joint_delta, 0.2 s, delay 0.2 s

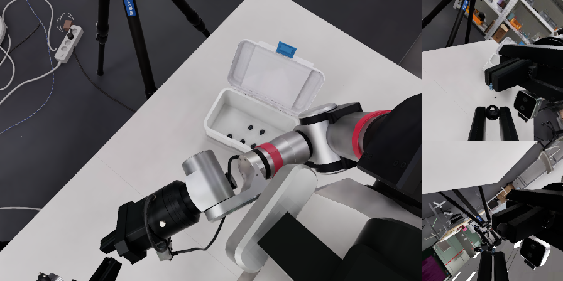R joints -34 -21 49 -112 158 -33 -51, 307 153 301, 41 85 -32, -61 52 60, 2. L joints -9 74 -30 -103 -17 -43 -7, 276 184 273, 27 -92 -30, -68 -40 61, 14. Camera 151 19 940, 19 -24 -95, -78 -62 0

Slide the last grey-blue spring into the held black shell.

R517529511506531493500498 L500500500500500500500486
